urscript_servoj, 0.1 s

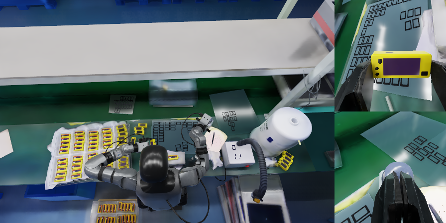R joints -32 -29 -8 -8 57 44 -64, 373 -313 125, 69 -60 -41, -65 -76 1, 3. L joints -58 91 -76 -36 -40 -4 -12, 226 44 110, 30 -82 -48, -92 -12 -38, 60. Camera -144 -36 1176, 49 -2 -87, -4 -100 0
servoj([-0.5603, -0.5038, -0.1363, -0.1413, 0.9969, 0.7694, -1.1131]) # right
rq_move(246) # right
servoj([-1.0052, 1.5820, -1.3214, -0.6208, -0.6900, -0.0681, -0.2053]) # left
rq_move(63) # left

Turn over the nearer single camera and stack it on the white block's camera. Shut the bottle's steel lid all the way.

servoj([-0.5464, -0.5175, -0.2081, -0.2425, 1.1145, 0.8647, -1.1635]) # right
rq_move(248) # right
servoj([-0.9189, 1.5305, -1.3180, -0.4573, -0.6301, -0.3590, -0.1237]) # left
rq_move(195) # left
